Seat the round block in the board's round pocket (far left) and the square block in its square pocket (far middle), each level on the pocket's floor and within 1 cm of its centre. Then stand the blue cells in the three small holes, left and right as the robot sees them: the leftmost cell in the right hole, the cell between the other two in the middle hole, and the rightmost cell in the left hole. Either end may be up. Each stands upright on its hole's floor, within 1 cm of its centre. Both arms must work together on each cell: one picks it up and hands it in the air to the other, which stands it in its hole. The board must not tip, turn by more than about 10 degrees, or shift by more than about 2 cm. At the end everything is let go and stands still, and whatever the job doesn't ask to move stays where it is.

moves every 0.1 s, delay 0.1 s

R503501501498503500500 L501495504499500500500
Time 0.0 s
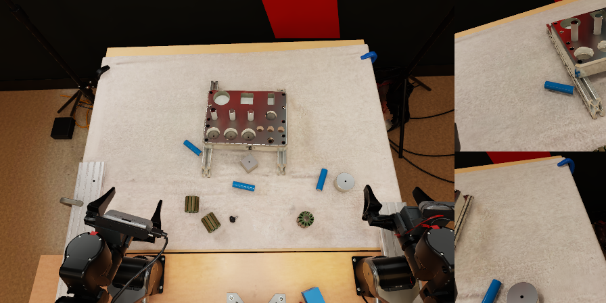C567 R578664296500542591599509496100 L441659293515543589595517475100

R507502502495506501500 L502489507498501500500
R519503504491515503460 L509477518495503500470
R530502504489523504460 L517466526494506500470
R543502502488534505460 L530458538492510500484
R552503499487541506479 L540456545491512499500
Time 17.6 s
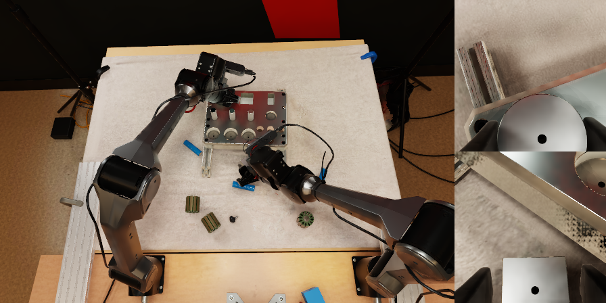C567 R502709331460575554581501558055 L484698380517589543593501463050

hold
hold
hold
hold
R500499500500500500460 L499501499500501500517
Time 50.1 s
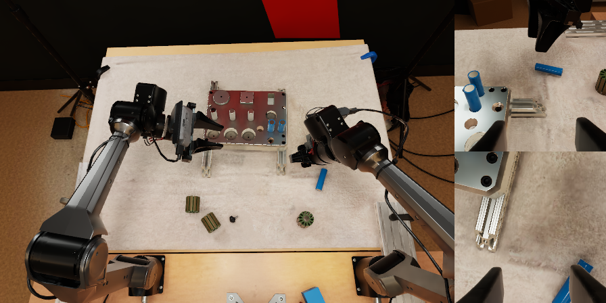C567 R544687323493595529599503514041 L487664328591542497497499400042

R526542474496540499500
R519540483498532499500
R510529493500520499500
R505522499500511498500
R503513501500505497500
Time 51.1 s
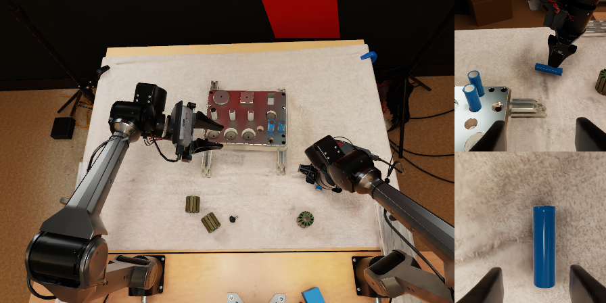C567 R552704314506597524593503464041 L487664328591542497497499400042

R503503499
R502502500
hold
hold
hold
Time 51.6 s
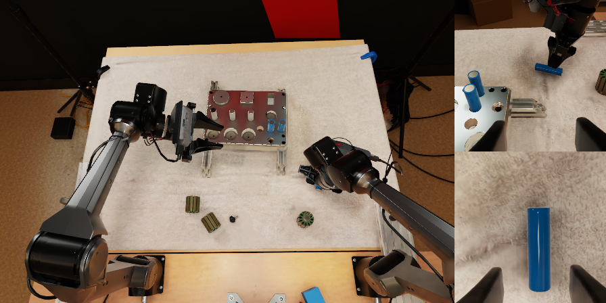C567 R553705314508597524593501464041 L487664328591542497497499400042

hold
R500504498
R500509495
R499518493
R499525493500501500500
R499523496
R499518499
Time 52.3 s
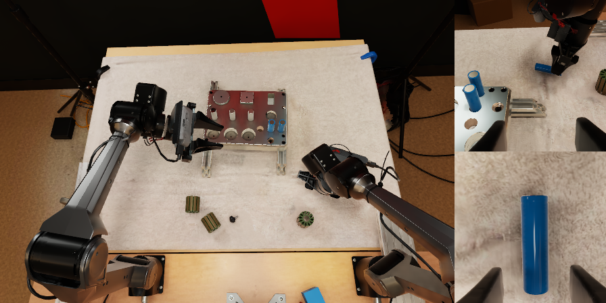C567 R553711312509597523593500463041 L487664328591542497497499400042

R499509501
R499503501
hold
hold
hold
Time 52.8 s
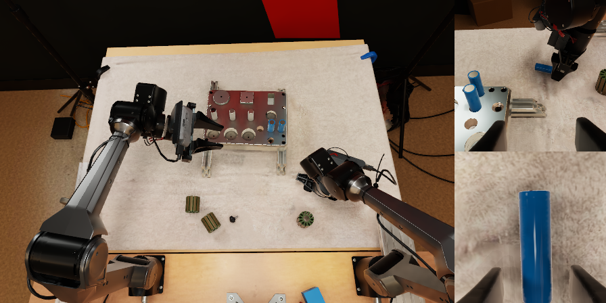C567 R553714312509597524593501463041 L487664328591542497497499400042

R500500500500500500460
R500500500500500500460
R500500500500500500474
R500500500500500500482
R500500500500500500483
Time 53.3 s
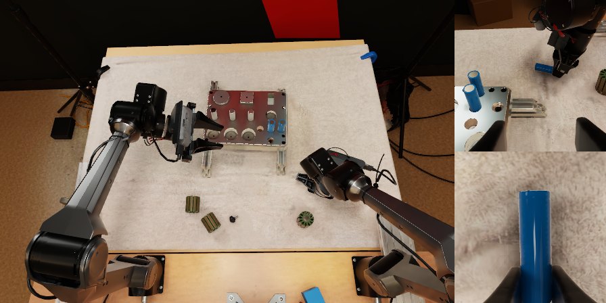C567 R553714312509597524593501463018 L487664328591542497497499400042

R500500500500500500483
R500496500
R500492500
R498482501503493499490
R495472503506487499490
R488462507512476498490
R482457510516468498490
R474457513519461499490
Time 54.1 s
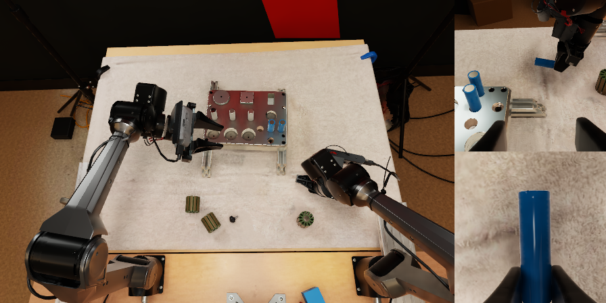C567 R551707312505595532598502479018 L487664328591542497497499400042

R468459516522457500490
R463463518523454503490
R459467517522453506490
R456469516521452509490
R455469516521452512490
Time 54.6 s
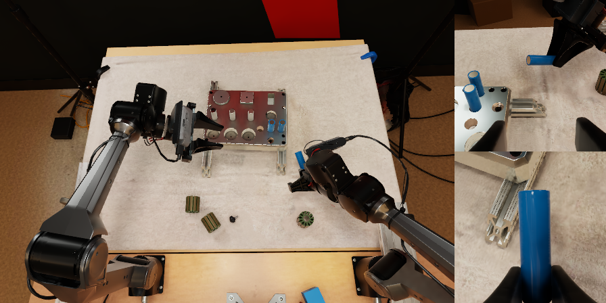C567 R538694318477583551592502539018 L487664328591542497497499400042

R454469516520452515490
R453469516519451517490 L501500500
R453471515516451518490 L504501500
R453469515514451520490 L507503500
R457469514512456520490 L512506500
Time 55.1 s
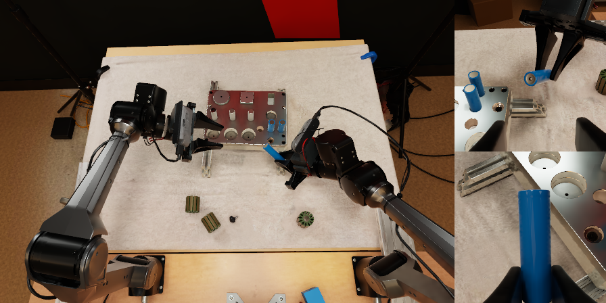C567 R520686324431563535549504587018 L487664329591542497497500400042

R462472512510460519490 L518509499
R473477508507470515490 L525512499
R481481505505478512490 L528514499
R491487501503487507490 L528515500
R496490500502493505490 L527515500501498501500
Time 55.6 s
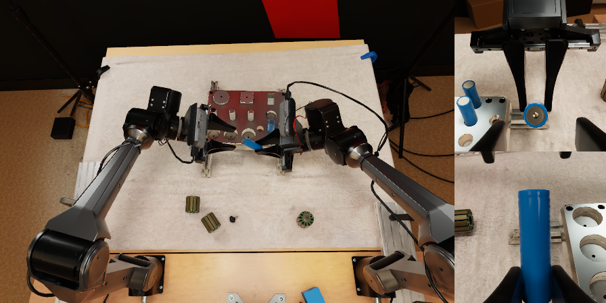C567 R507680328411545505506501600018 L496667328591541497496500400042

R499491500501497503490 L521513501
R500491500501498503490 L515511501
R500491500501498503490 L508508501
R500491500501498503490 L504506500
R500493500 L502506500
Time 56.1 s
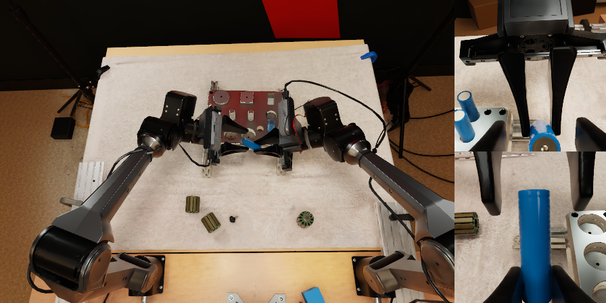C567 R507679328410543502503501600018 L502670329591541498497501400042

R500495500 L502506500
R500497500 L502506500
L502506500
L501505500
L500503500
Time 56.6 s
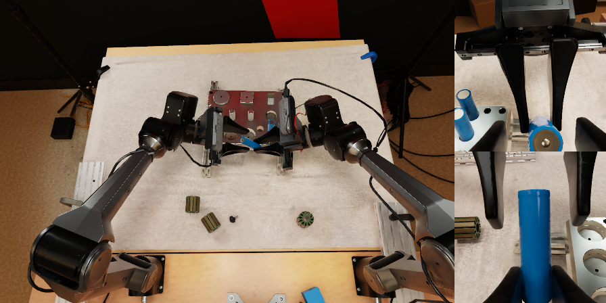C567 R507678328409541501502501600018 L503671329591542498498501400042

hold
hold
hold
hold
L500500500500500500460
L500500500500500500460
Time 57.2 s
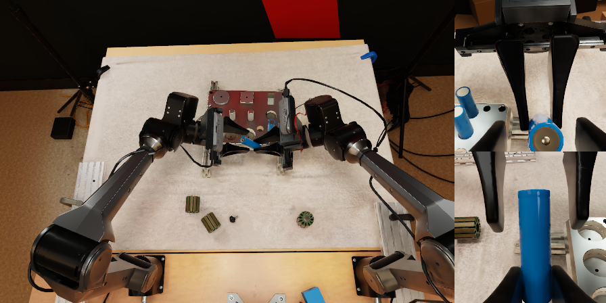C567 R507678328409541501502501600018 L503671329591542499498501400034

L500500500500500500474
L500500500500500500483
L500500500500500500483
L500500500500500500483
R499500499500500500524
R500500500500500500524
R500500500500500500519
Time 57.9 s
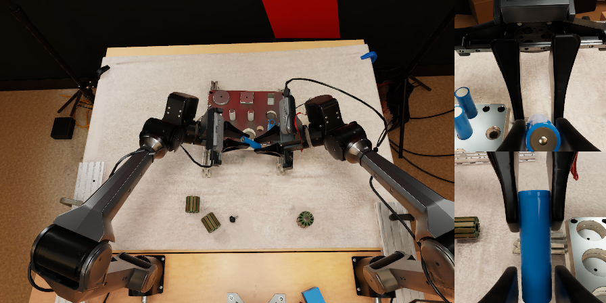C567 R507678329409541501502500600030 L503671329591542498498500400018

hold
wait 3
R504499500 L498498500
R509497500 L497497500
R519493500499503498500 L494495504500499503490
R527489500499506498500 L492493507500499506490
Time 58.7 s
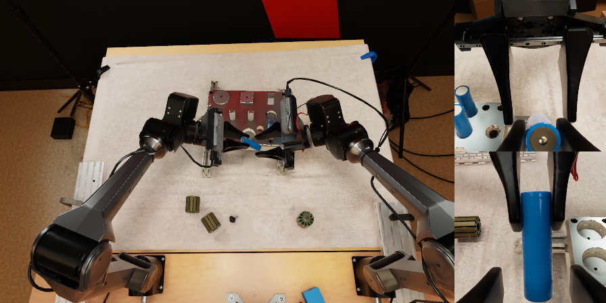C567 R508677328409542502502500600041 L503672328590543498498500400018

R538485498499514495500 L494490519499496515490
R546485497498520493500 L496491528498494522490
R552490495495531489500 L505496539496491531490
R554494494493538487500 L513501544494489537490
R556497493491543487500 L519510540491489538490
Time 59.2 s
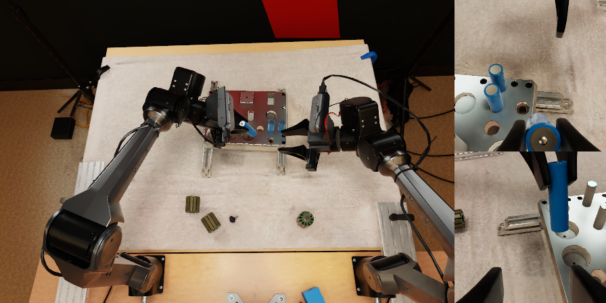C567 R524668327415548523526499597041 L503669340576565503506497400018

R557499493489545487500 L520517535489489537490
R554501492488543489500 L516525524489491530490
R551502491488540490500 L512530516490494524490
R541504492490532492500 L507528507492497516490
R533504494492525494500 L504524503493498510490
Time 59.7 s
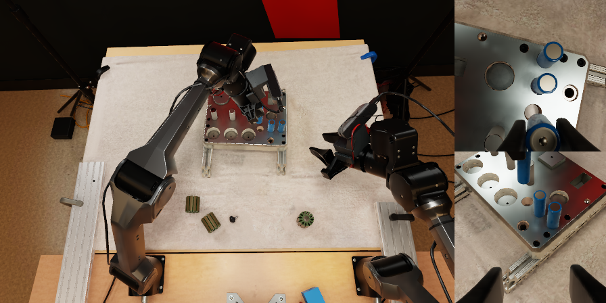C567 R545665324448564556574501568041 L511678353540591498519490402018

R520502497495516496500 L502515500496499505490
R512500500497509498500 L501508500498500503490
R506500501499505499500
R504500501 L500497500
R503500501 L499495499
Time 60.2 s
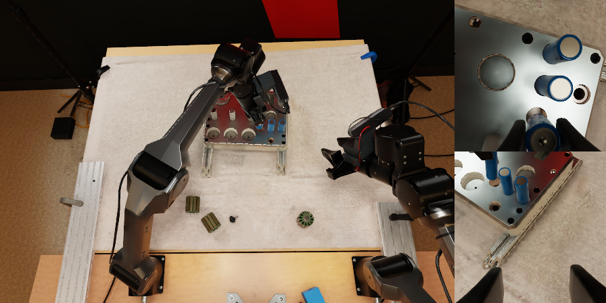C567 R551666322460570559584502555041 L513686353534594493521485403018

R503500501 L499495499
R502500501 L499495499
L499495499
L499496499
L499497499
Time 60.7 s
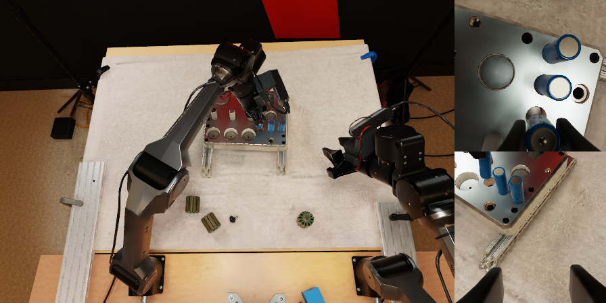C567 R552666323461570560585501553041 L512685353534594493521486403018

L500498500
L500498500
L500498500
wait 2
L500501500
L500503500499500500490
L501505499
L501507499
L501507499
L501506500
L501504501
L501504501
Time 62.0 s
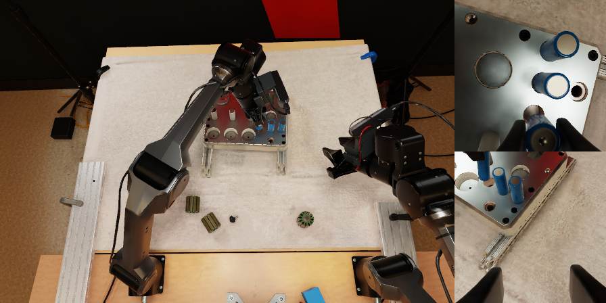C567 R551666323461570560585501553041 L512686353533594493521485403018

L501504501
L501504501
L501504500
L501503500
L500503500
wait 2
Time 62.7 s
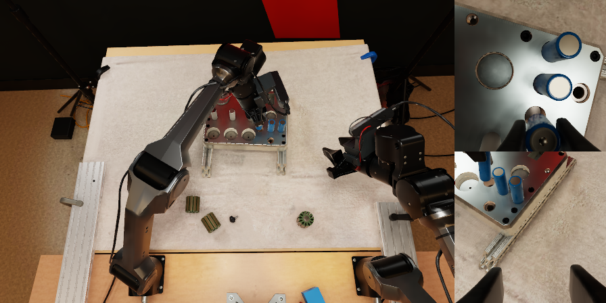C567 R551666323461570560585501553041 L512686353533594493521485403018

L500504500498500501490
L500507500
L500509499497500501490
L500508499
L500507499
L500509500
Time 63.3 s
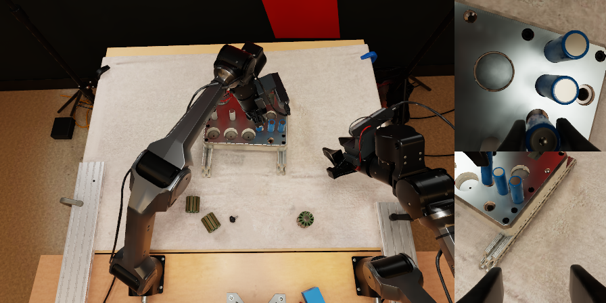C567 R551666323461570560585501553041 L513689353533594491521484404018

L501510502500500499490
L502510503501499497490
L500510501504499497490
L498505500507499496490
L498506499508500495490
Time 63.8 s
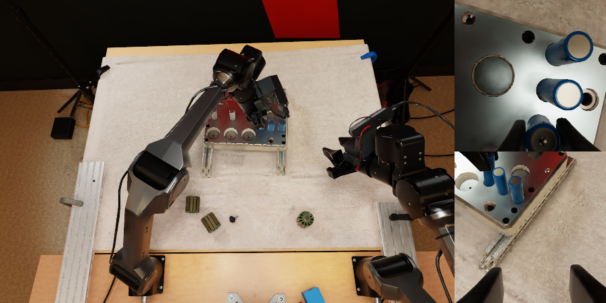C567 R551666323461570560585501553041 L513691353536593493520485403018

L498506499509500495490
L498506498509500496490
L498506497510499496490
L498504498509499496490
L499502498508499497490
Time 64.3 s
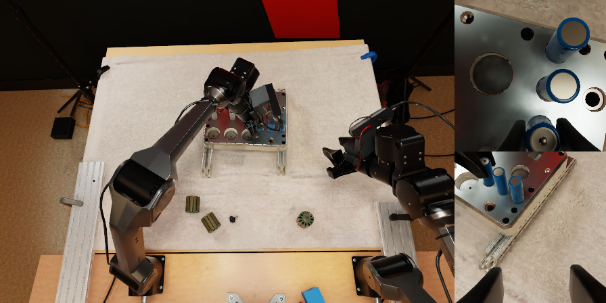C567 R551666323461570560585501553041 L512693352542591504520496402018

L499502499505499499490
hold
hold
hold
hold
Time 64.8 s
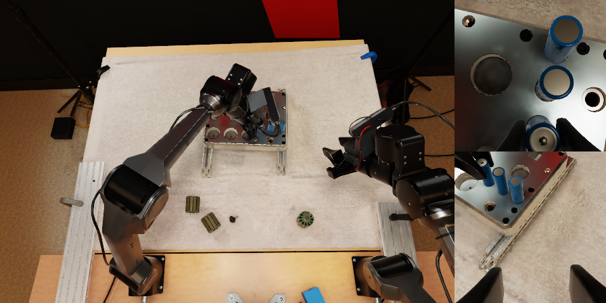C567 R551666323461570560585501553041 L512693351545589509520500402018

hold
hold
hold
hold
L499501500499500500514
L499501500499500500512
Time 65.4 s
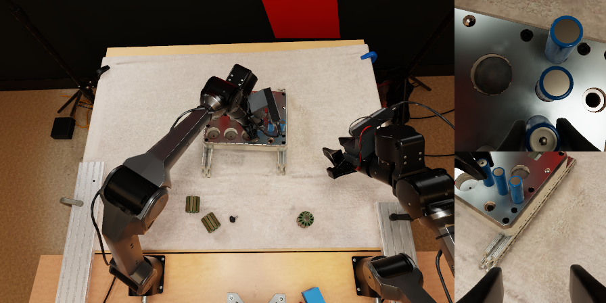C567 R551666323461570560585501553041 L512693351544589510520501402019

L499501500500500500508
hold
hold
L501497501
L501494501
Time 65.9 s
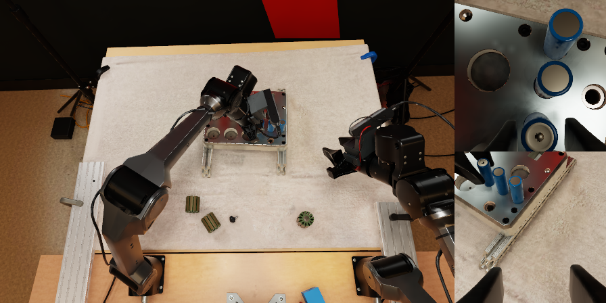C567 R551666323462570560585501553041 L512694351543590510520501402029

L501490501
L498480500500499499500
L496471498500497498500
L485460490501491496517
L477452484502486493517
L461453477503480491508
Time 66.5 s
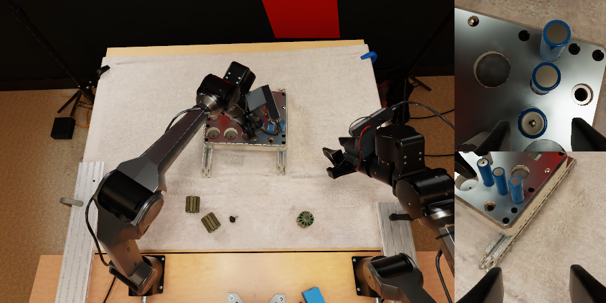C567 R551666323462570560585501553041 L510687349545589512525500403040

L451459473504476490500
L442468468505473489500
L438474466506472489500
L435479465507472489500
L435482465508472490500
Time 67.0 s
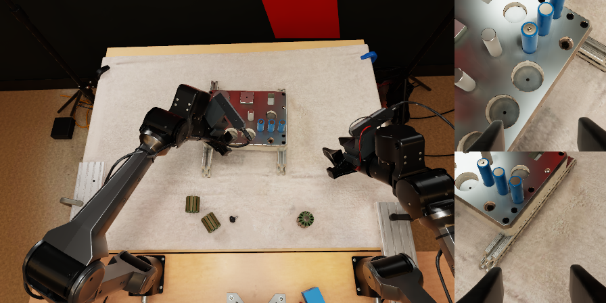C567 R551666323462570560585501553041 L488673335548581533556500417045

L442485469508474492500
L449488472508477493500
L462491480506483495500
L472493486505488496500
L485495494503493498500
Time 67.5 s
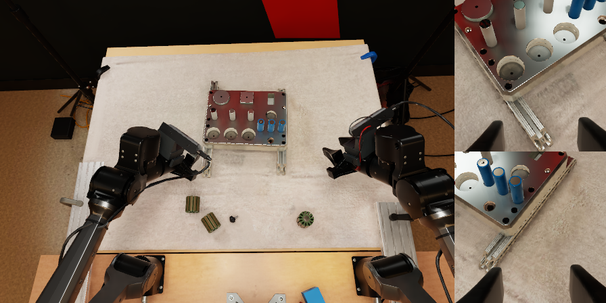C567 R551666323462570560585501553041 L467668323541573554579500439045

L493497497502497499500
L497498499
L497498500
L498497500
L498497500
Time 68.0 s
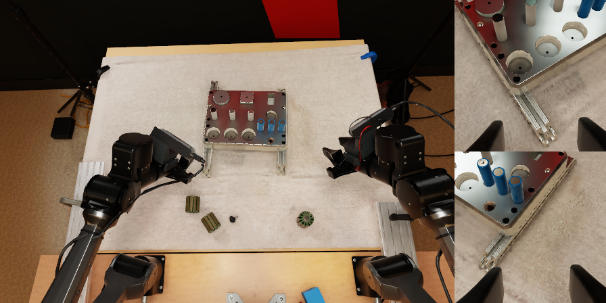C567 R551666323462570560585501553041 L464668322540572557582500442045

L499497500
hold
hold
hold
hold
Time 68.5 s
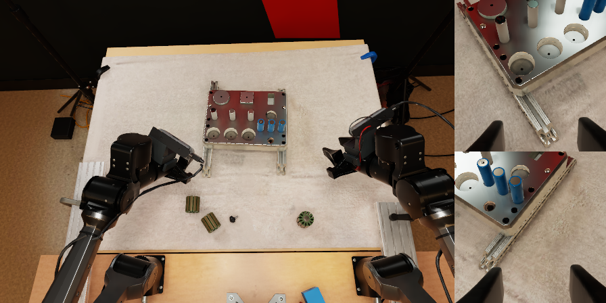C567 R551666323462570560585501553041 L464667322540571558582500443045

hold
hold
hold
hold
hold
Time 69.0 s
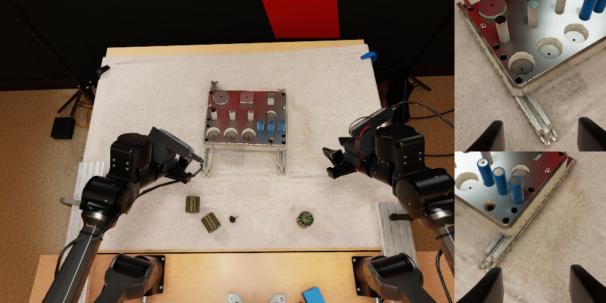C567 R551666323462570560585501553041 L464667322540571558582500443045

hold
hold
hold
hold
hold
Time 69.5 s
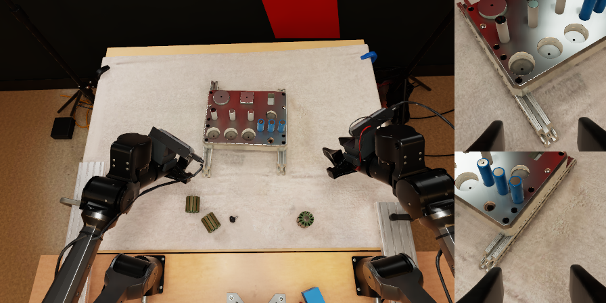C567 R551666323462570560585501553041 L464667322540571558582500443045

done
